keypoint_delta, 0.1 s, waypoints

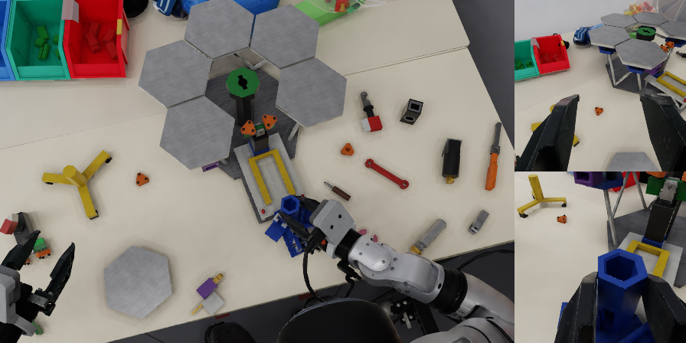R 54 822 205, -76 28 59, 62 1 79, 29. L -263 663 117, 32 26 91, 95 -1 -33, 46. Camera 929, 0 95 31, 100 0 0

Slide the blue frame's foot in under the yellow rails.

R497499505518494525483492480 L500500499496499503504499500
